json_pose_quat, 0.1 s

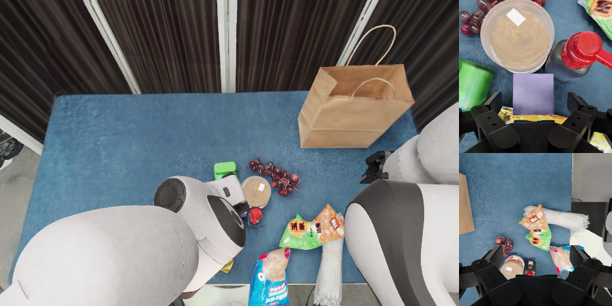R 334 -260 308, 0 -1 -100, -100 0 0, 85. L 377 -6 43, 13 -31 -94, -91 -40 1, 85. Camera 206 -22 857, 38 3 -92, 2 -100 -2
{"right": {"position": [0.334, -0.260, 0.308], "rotation": [0.004, 0.707, -0.707, 0.002], "gripper": 0.085}, "left": {"position": [0.377, -0.006, 0.043], "rotation": [0.097, 0.826, -0.537, 0.143], "gripper": 0.085}}

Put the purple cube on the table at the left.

{"left": {"position": [0.381, -0.010, 0.034], "rotation": [0.096, 0.826, -0.537, 0.145]}}
